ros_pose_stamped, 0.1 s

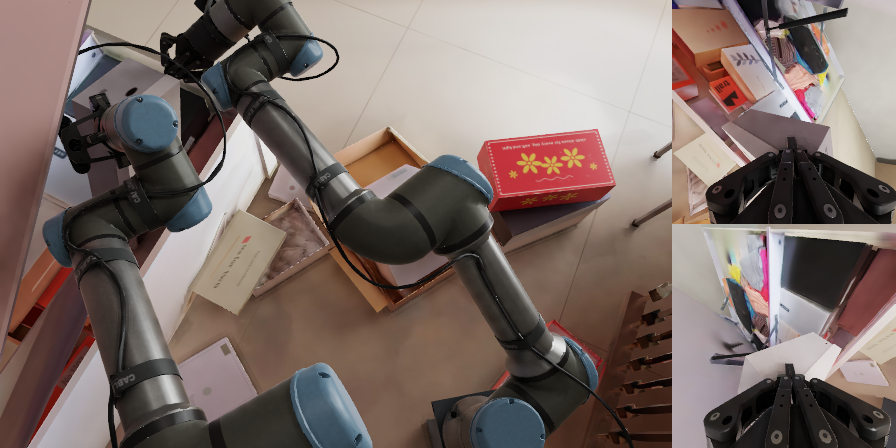R 765 280 655, -13 81 -58, -30 -59 -75, 0. L 622 382 719, 48 49 -73, 78 14 60, 0. Camera 52 63 1579, 35 -7 -93, -18 -98 0
right_pose: {position: {x: 0.7649, y: 0.2798, z: 0.6549}, orientation: {x: -0.882, y: 0.109, z: 0.126, w: 0.441}}
right_gripper: {position: 0.0001}
left_pose: {position: {x: 0.6220, y: 0.3817, z: 0.7190}, orientation: {x: 0.546, y: 0.753, z: 0.363, w: 0.053}}
left_gripper: {position: 0.0000}

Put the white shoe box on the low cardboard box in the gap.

right_pose: {position: {x: 0.7606, y: 0.2856, z: 0.6600}, orientation: {x: -0.880, y: 0.104, z: 0.131, w: 0.445}}
right_gripper: {position: 0.0002}
left_pose: {position: {x: 0.6245, y: 0.3770, z: 0.7179}, orientation: {x: 0.548, y: 0.752, z: 0.361, w: 0.057}}
